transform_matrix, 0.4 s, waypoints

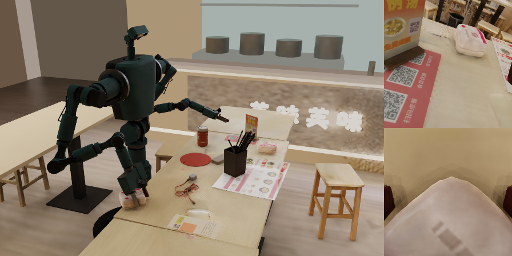R 262 -437 26, 37 1 -93, 0 -100 0, 75. L 408 415 133, 94 1 -34, 11 -95 29, 86. Camera 951 -1672 868, -32 88 -34, 94 35 0
right matrix: 0.931 0.005 0.365 0.262 0.003 -1.000 0.005 -0.437 0.365 -0.004 -0.931 0.026; gripper: 0.075
left matrix: 0.319 0.110 0.942 0.408 0.311 -0.950 0.005 0.415 0.895 0.291 -0.337 0.133; gripper: 0.086

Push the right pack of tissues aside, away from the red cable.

right matrix: 0.930 -0.002 0.367 0.260 -0.002 -1.000 0.000 -0.439 0.367 0.000 -0.930 0.026; gripper: 0.074
left matrix: 0.321 0.111 0.941 0.408 0.312 -0.950 0.006 0.415 0.894 0.291 -0.339 0.133
